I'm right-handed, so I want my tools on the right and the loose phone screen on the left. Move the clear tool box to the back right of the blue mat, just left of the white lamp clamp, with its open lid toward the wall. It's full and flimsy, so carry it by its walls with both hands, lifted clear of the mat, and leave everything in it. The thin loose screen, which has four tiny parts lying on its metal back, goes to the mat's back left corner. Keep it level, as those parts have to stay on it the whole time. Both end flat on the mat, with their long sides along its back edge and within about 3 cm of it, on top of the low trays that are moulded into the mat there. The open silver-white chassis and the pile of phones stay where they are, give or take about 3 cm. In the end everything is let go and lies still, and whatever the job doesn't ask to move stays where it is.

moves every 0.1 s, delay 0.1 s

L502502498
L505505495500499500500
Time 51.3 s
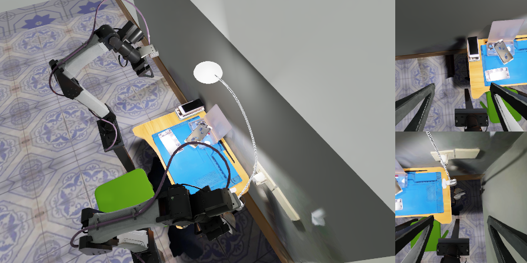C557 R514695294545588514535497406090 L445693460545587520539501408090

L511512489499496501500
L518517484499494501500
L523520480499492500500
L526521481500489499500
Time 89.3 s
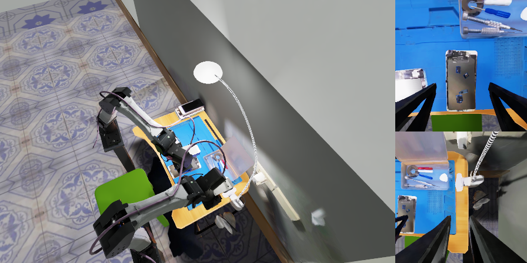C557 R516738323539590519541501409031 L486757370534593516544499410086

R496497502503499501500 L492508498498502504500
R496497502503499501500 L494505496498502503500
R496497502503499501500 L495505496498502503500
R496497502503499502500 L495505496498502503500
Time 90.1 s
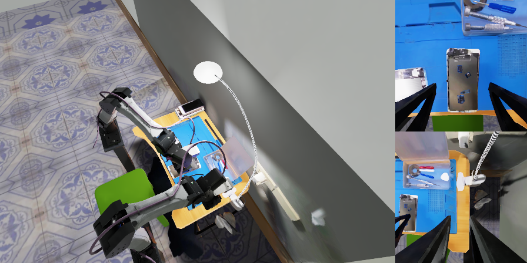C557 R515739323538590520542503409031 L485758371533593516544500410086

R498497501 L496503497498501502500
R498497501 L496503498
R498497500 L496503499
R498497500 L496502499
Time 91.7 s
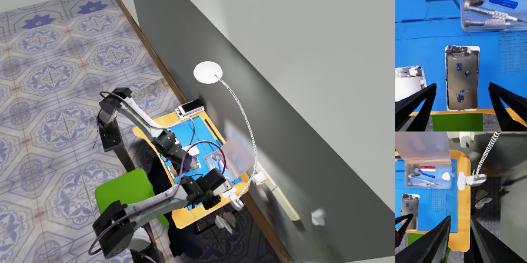C557 R514738323537590521542504410031 L484759370532594515543500410086

L498501499
hold
hold
hold
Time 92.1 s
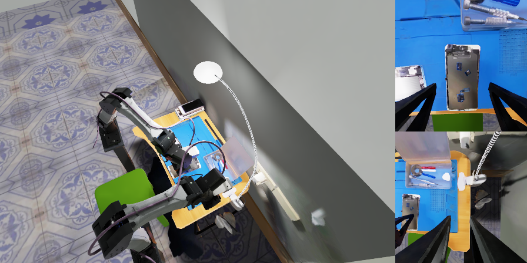C557 R514738323537590522542504410031 L484759370531594514543499410086

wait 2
L500501500
L500503500
L500508500
L501512500500501500500
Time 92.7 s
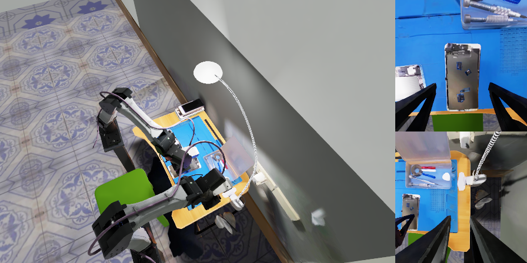C557 R514738323537590522542504410031 L483760370531594514543499410086

L501511499
L501512499
L501513499
L501513500
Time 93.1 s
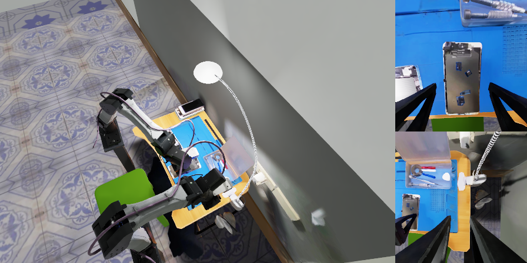C557 R514738323537590522542504410031 L483763370531594513543499410086

L501513500
L501513500
L501511500
L501509500
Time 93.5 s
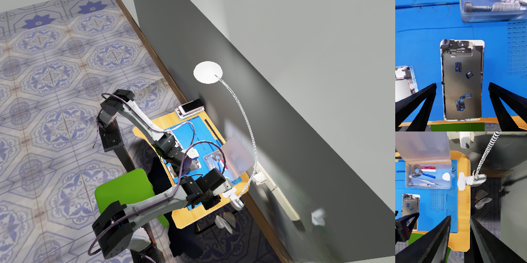C557 R514738323537590522542504410031 L483766370531594513542499409086

L501508500
L500506500
L500505501
L500505501
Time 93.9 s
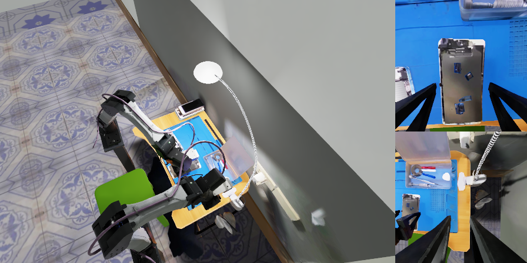C557 R514738323537590522542504410031 L484767370532594513542498409086

L500505501
L500504501
L499504501
L499504501
L499505501
L500504501
L499504501
L499504501
L499505501
L500504501
L499507501
L499509501502500501500
L499509502
L500507502
L500503501
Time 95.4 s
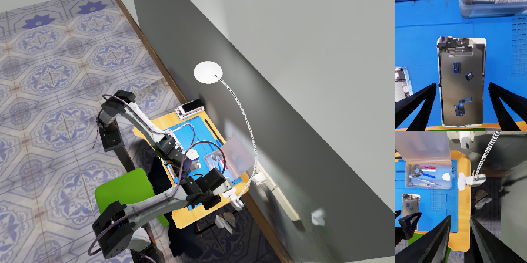C557 R514738323537590522542504410031 L483768370531594513542499409086

L500501501501501501500
hold
hold
hold
hold
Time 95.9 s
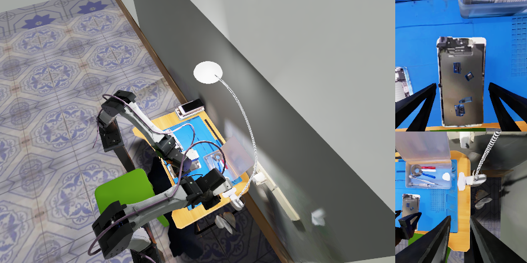C557 R514738323537590522542504410031 L483768370531594513542499409086

L500500501500500500495
L500500500500500500495
L500500500500500500490
L500500500500500500490
